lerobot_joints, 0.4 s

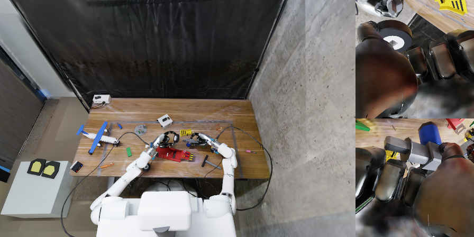R joints -54 -17 14 -84 -17 28 50, 521 -166 112, -9 83 -56, -100 -6 7, 27, tips -27 -143 238, -27 -181 240, -7 -144 142, 13 -146 138, 32 -150 128. L joints 53 34 36 -99 -3 -12 5, 512 -41 170, 5 -98 -20, 100 6 -6, 60, tips -39 135 234, -41 209 235, -12 152 144, 5 158 133, 24 162 123. Camera -106 -29 1373, 55 -2 -83, -2 -100 2
{"right_j1.pos": -53.8, "right_j2.pos": -17.4, "right_j3.pos": 14.4, "right_j4.pos": -84.4, "right_j5.pos": -17.3, "right_j6.pos": 27.9, "right_j7.pos": 49.5, "right_grip.pos": 29, "right_thumb_x.pos": -27.2, "right_thumb_y.pos": -143.0, "right_thumb_z.pos": 238.2, "right_index_x.pos": -26.7, "right_index_y.pos": -181.1, "right_index_z.pos": 240.3, "right_middle_x.pos": -7.4, "right_middle_y.pos": -144.1, "right_middle_z.pos": 141.9, "right_ring_x.pos": 12.5, "right_ring_y.pos": -146.0, "right_ring_z.pos": 137.6, "right_little_x.pos": 32.2, "right_little_y.pos": -149.7, "right_little_z.pos": 128.0, "left_j1.pos": 52.8, "left_j2.pos": 34.1, "left_j3.pos": 36.5, "left_j4.pos": -98.9, "left_j5.pos": -3.4, "left_j6.pos": -11.8, "left_j7.pos": 4.6, "left_grip.pos": 63, "left_thumb_x.pos": -39.3, "left_thumb_y.pos": 134.7, "left_thumb_z.pos": 234.2, "left_index_x.pos": -41.2, "left_index_y.pos": 209.1, "left_index_z.pos": 235.0, "left_middle_x.pos": -12.2, "left_middle_y.pos": 152.3, "left_middle_z.pos": 144.0, "left_ring_x.pos": 5.3, "left_ring_y.pos": 158.4, "left_ring_z.pos": 133.0, "left_little_x.pos": 24.1, "left_little_y.pos": 162.5, "left_little_z.pos": 123.1}

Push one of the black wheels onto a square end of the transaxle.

{"right_j1.pos": -53.5, "right_j2.pos": -17.4, "right_j3.pos": 14.4, "right_j4.pos": -84.2, "right_j5.pos": -17.1, "right_j6.pos": 28.1, "right_j7.pos": 49.4, "right_grip.pos": 0, "right_thumb_x.pos": -27.1, "right_thumb_y.pos": -142.9, "right_thumb_z.pos": 238.2, "right_index_x.pos": -26.6, "right_index_y.pos": -180.6, "right_index_z.pos": 240.1, "right_middle_x.pos": -7.4, "right_middle_y.pos": -144.1, "right_middle_z.pos": 141.9, "right_ring_x.pos": 12.5, "right_ring_y.pos": -146.0, "right_ring_z.pos": 137.6, "right_little_x.pos": 32.1, "right_little_y.pos": -149.7, "right_little_z.pos": 128.0, "left_j1.pos": 52.8, "left_j2.pos": 34.1, "left_j3.pos": 36.5, "left_j4.pos": -98.9, "left_j5.pos": -3.4, "left_j6.pos": -11.8, "left_j7.pos": 4.6, "left_grip.pos": 17, "left_thumb_x.pos": -39.3, "left_thumb_y.pos": 134.7, "left_thumb_z.pos": 234.2, "left_index_x.pos": -41.1, "left_index_y.pos": 208.9, "left_index_z.pos": 235.0, "left_middle_x.pos": -12.2, "left_middle_y.pos": 152.3, "left_middle_z.pos": 144.0, "left_ring_x.pos": 5.3, "left_ring_y.pos": 158.4, "left_ring_z.pos": 133.0, "left_little_x.pos": 24.1, "left_little_y.pos": 162.5, "left_little_z.pos": 123.1}
